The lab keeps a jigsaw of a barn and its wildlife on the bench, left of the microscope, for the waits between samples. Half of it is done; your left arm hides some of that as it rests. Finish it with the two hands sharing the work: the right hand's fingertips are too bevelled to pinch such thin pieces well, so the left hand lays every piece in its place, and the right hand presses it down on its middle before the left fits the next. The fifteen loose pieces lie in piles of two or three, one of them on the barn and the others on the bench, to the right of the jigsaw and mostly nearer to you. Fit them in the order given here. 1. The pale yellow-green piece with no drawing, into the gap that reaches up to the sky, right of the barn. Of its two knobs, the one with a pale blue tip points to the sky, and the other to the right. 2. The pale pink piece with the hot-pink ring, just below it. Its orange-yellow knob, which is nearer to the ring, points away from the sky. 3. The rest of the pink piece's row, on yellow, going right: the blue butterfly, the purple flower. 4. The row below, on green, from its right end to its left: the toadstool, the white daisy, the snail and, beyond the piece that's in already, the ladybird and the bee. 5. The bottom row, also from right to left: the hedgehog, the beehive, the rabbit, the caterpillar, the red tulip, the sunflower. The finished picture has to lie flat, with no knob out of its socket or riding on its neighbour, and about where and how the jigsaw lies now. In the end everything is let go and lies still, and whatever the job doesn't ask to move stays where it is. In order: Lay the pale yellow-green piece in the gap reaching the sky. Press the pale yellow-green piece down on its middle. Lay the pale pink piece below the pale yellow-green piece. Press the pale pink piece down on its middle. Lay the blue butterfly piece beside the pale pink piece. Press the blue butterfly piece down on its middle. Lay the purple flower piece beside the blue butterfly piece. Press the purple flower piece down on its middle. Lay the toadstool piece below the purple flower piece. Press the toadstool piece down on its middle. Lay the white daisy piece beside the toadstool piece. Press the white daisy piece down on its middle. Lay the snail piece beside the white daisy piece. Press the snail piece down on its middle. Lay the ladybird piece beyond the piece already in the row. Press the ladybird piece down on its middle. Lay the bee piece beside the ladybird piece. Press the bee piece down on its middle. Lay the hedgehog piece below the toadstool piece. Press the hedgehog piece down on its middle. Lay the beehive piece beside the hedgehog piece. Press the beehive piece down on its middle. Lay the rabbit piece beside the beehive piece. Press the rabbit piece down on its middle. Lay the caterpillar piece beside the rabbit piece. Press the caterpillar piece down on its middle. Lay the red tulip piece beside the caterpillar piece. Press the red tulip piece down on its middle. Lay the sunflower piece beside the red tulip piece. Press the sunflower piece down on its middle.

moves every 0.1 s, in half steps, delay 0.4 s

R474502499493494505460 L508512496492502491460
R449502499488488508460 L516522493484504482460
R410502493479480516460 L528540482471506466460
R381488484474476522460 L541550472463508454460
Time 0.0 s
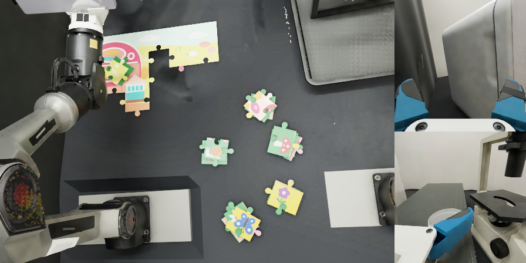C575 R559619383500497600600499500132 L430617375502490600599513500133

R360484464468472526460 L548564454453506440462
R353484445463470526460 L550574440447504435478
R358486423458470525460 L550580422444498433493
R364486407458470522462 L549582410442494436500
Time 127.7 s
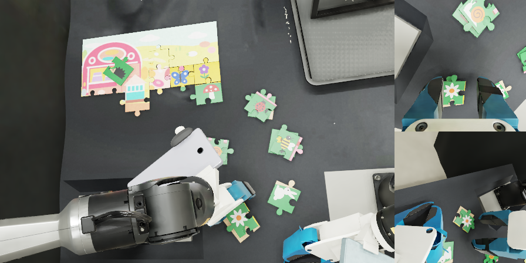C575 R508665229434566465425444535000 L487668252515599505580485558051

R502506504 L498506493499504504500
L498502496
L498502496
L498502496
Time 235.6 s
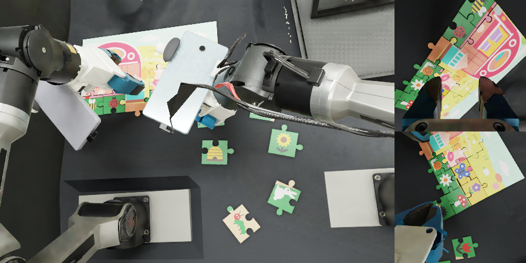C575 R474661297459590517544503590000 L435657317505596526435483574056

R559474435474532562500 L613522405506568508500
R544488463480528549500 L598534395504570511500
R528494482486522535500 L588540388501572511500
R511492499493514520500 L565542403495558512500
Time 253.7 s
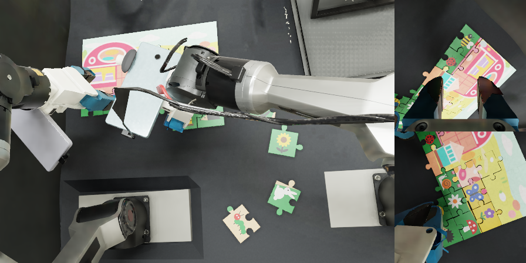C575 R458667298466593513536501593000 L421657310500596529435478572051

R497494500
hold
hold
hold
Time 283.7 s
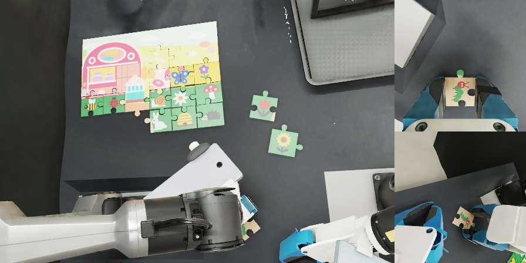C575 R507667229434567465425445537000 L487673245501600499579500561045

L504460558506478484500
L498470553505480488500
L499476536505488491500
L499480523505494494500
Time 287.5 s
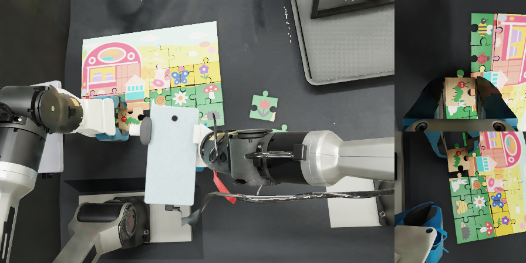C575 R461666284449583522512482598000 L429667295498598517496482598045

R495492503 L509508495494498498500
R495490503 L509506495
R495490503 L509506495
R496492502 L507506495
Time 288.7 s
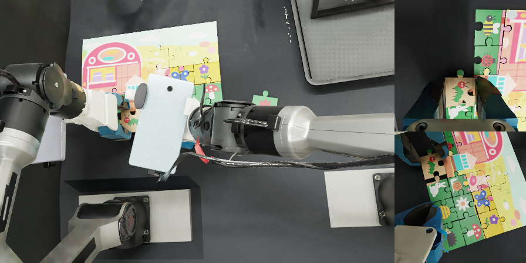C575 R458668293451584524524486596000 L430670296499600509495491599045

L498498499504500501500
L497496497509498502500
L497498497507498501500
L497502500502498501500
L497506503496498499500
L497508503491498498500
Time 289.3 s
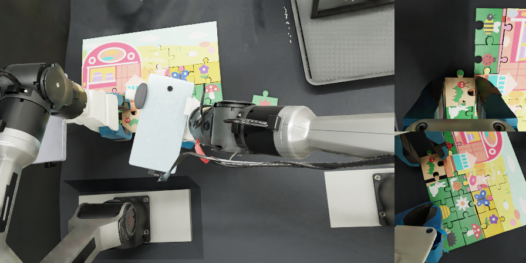C575 R458668293451584525524486596000 L430670295499600509495491599045

L499508504491500498500
L501506506491500498500
L499504504493500499500
L497502503
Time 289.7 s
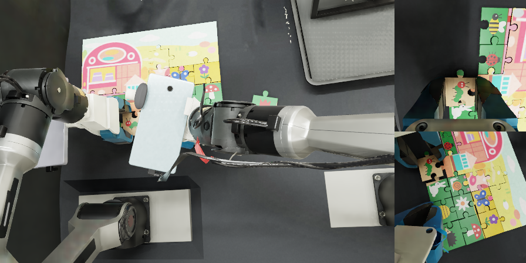C575 R458668293451584525524486596000 L430671294500600508494492600045

L496500502497500497500
hold
L497498503
L497498503
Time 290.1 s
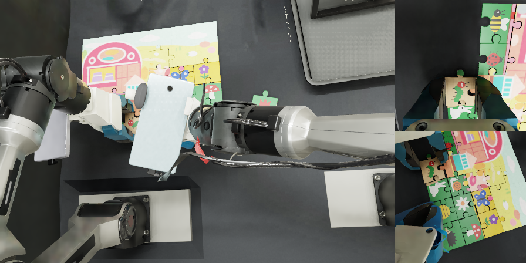C575 R458668293451584525524486596000 L431672295500600503494497600045

L497498503
hold
hold
hold
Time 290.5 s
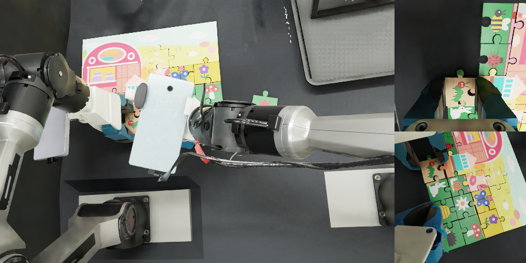C575 R458668293451584525524486596000 L431673295501600502494498600045

hold
hold
L500500500499500502514
L500500500499500502506
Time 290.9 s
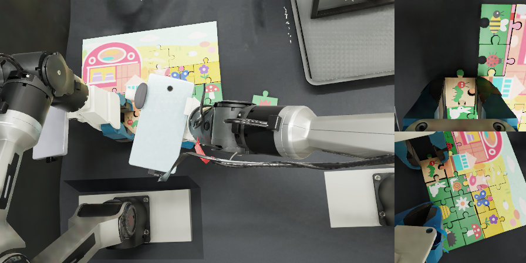C575 R458668293451584525524486596000 L431672295502600502494498600045

hold
hold
hold
hold
hold
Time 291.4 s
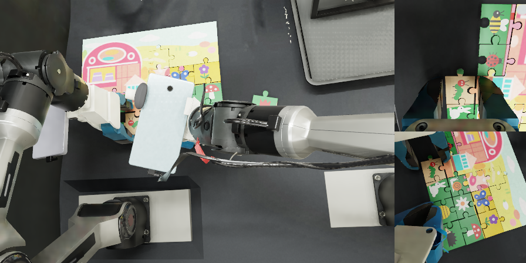C575 R458668293451584525524486596000 L431672295502600502494498600053

L500498500503500500500
L500494503
L499486507508500499500
L498476512513500500500
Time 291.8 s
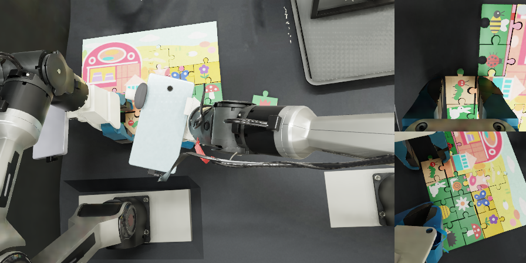C575 R458668293451584525524486596000 L431672295502600502493499600052

L487464515521494499500
L476456519526488501500
L445452516528468500500
L414454512527454502500
L389460499524440502500
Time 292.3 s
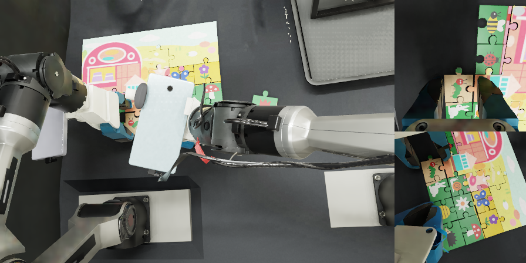C575 R458668293451584525524486596000 L431670296501600505493495600052

L375468484520432501500
L372474469517428501500
L373476459516428503500
L390480457515436504500
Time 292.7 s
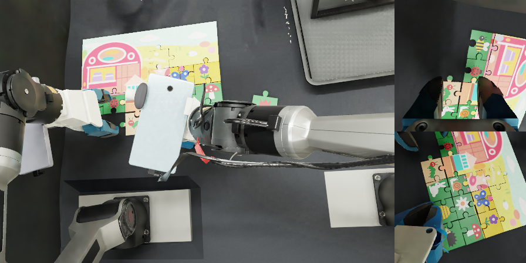C575 R458668293451584525524486596000 L421663298498598519476481595052

L402482458515442504500
L428484468513456506500
L445486478512468505500
L468490492509482505500
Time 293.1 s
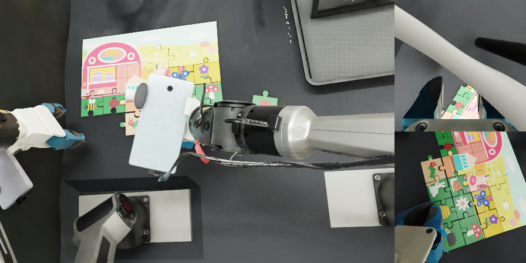C575 R458668293451584525524486596000 L401660291489597522441476577052

L482492500507492504500
L489494507505496504500
L492494506505498504500
L494494508505498504500
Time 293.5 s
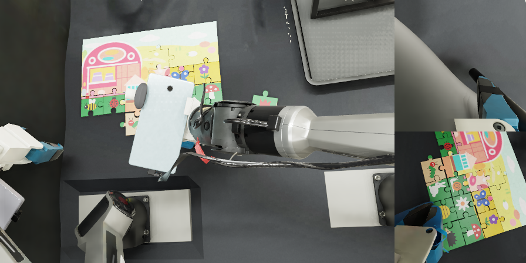C575 R458668293451584525524486596000 L391659284483596522425472560052

L492494506
L493496505
L495498503
hold
hold
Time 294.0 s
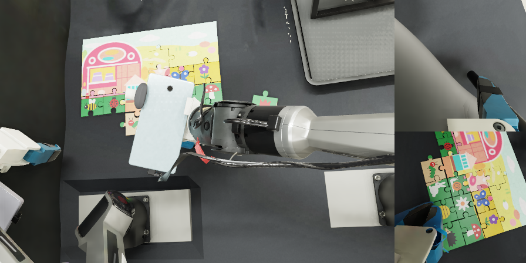C575 R458668293451584525524486596000 L389658284481596523423471557052

hold
hold
hold
hold
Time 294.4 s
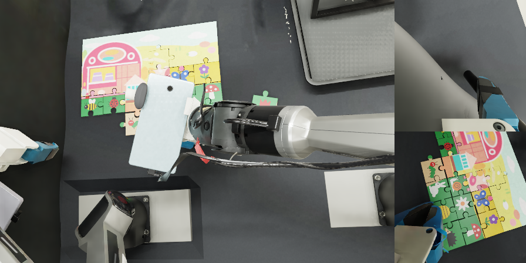C575 R458668293451584525524486596000 L389658285480595524423470557052

R482490509498502499500
R462482518497506497500
R432474522492508494500
R419476526486510488500
R411486519482508485500
R410494511476506482500
R429522498475500480500
R448546488474498478500
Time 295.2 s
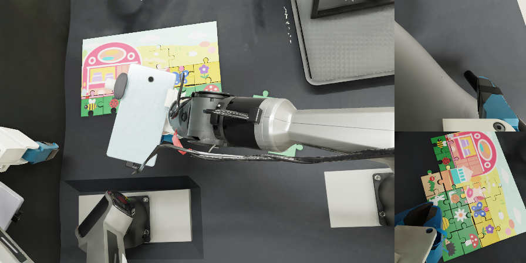C575 R449662296452584525527487595000 L389658285480595524423470557052

R479562485480496478500
R497566487485498480500
R508560491490498484500
R509552495493498489500
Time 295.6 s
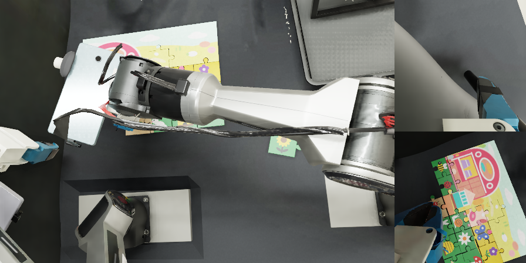C575 R433659299458589518530495595000 L389658285480595524423470557052

R511546496495500491500
R511544496495500491500
R514544496495500491500
R514544496495500493500
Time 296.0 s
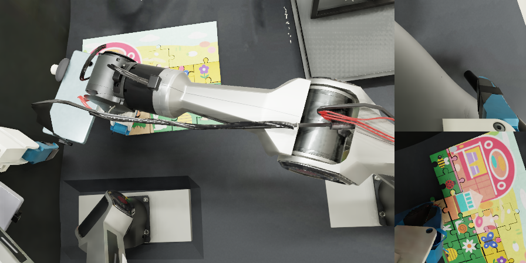C575 R432667297466594511528499596000 L389658285480595524423470557052

R514538496495500493500
R511534496495500493500
R507528498
R507526498
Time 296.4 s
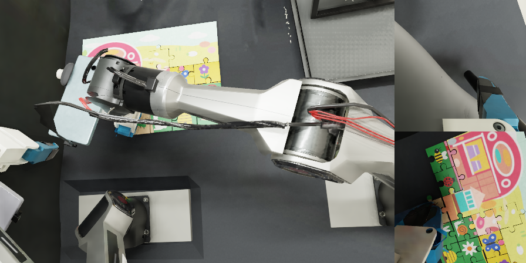C575 R432671297469595510528499596000 L389658285480595524423470557052

R508526496
R508524496
R508526496
R508526496
R504510498498500499500
R500492500500500503500
R497480500
R496470502502500507500
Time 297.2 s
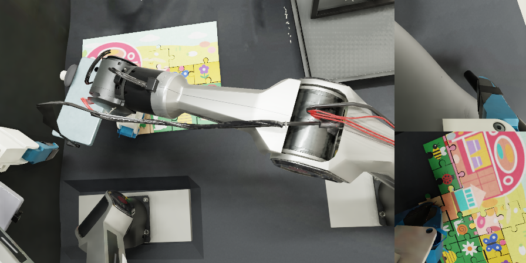C575 R433673296470595509528500596000 L389658285480595524423470557052

R493446502504500511500
R487422503504500517500
R486426504506500515500
R487446503504500511500
R492466504502500507500
R493474502502500507500
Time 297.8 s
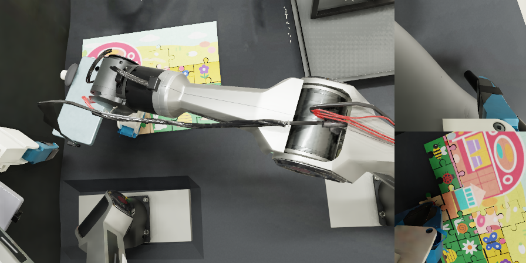C575 R434671296469595509528500596000 L389658285480595524423470557052

R493474502502500507500
R493474502502500507500
R493478502
R496486502
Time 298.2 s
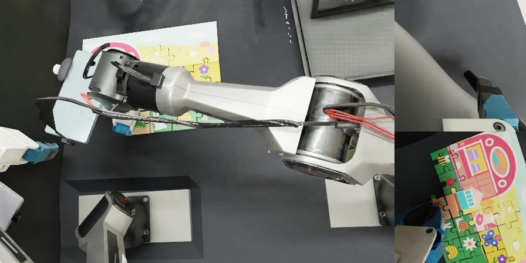C575 R433666297466593510528500596000 L389658285480595524423470557052

R497494500
hold
hold
hold
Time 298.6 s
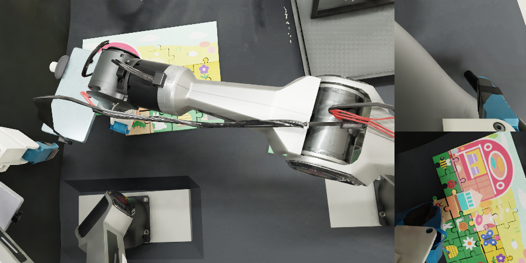C575 R432664297464593511528500596000 L389658285480595524423470557052

R516496484503500497500 L500500500500500500506
R530490470507498495500 L501500498500500500506
R558482449514496496500 L509490518502514504500
R575476432518494497500 L516480537502530510500
R594476425523490498500 L538474570500558513500
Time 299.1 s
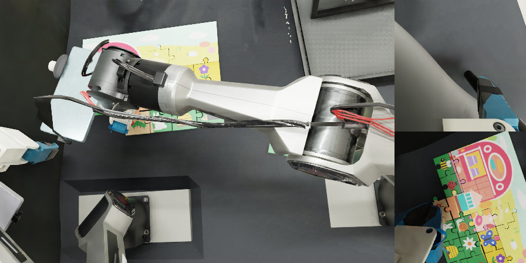C575 R432663297463592511528500596000 L389658285480595524423470557052

R605480424526488501500 L554468597499580517500
R616488433526484503500 L572472610495594519500
R619496438525482505500 L585482610492596519500
R623506446522478508500 L600490602492596519500
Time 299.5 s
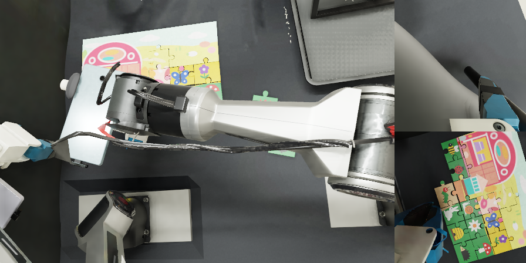C575 R442660288465593515525493597000 L391657288481595526429468563057

R623514452521476509500 L608494595493596520500
R623528459518474510500 L623494584495598522500
R620536462517470511500 L631498578495598522500
R604542472512472510500 L641502563495596522500
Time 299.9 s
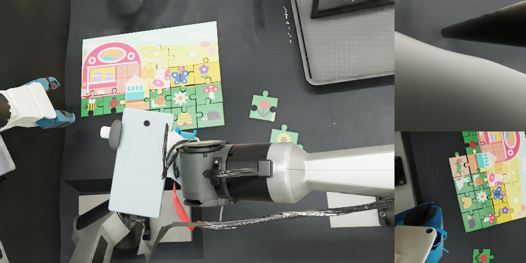C575 R463658276462590524516481597000 L404653305489594532471466589057

R590542479511472509500 L648506553496596523500
R562534484508478506500 L654508537498594522500
R543526489506484505500 L656512526499592523500
R521514494505490504500 L656516510501588521500
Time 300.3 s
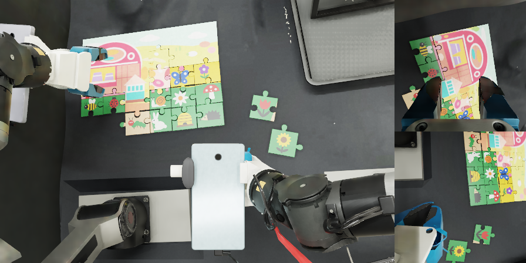C575 R485662269454585526502472596000 L425653318498594533525469592057

R505504497503494503500 L656518500501586521500
L655522483501584521500
R496498499 L654524472502584523500
L648528457503582521500
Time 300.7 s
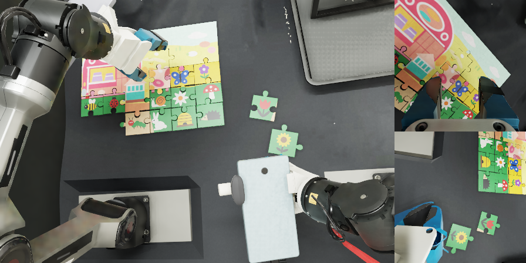C575 R496668267449583523493469595000 L451655323505595530570475567057

L644532449502582520500
L618532450502568517500
L592530455500556516500
L558530465497536513500
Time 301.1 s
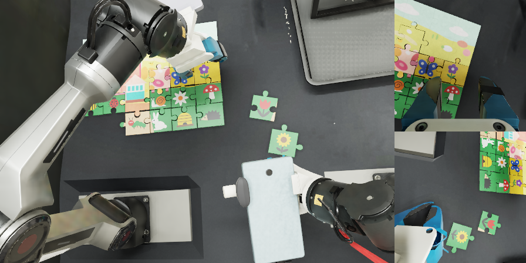C575 R497668266448582523492469595000 L477659319509596525595484527057

L536532475493522512500
L518530481491514511500
L510528482491510511500
L505520481492510509500
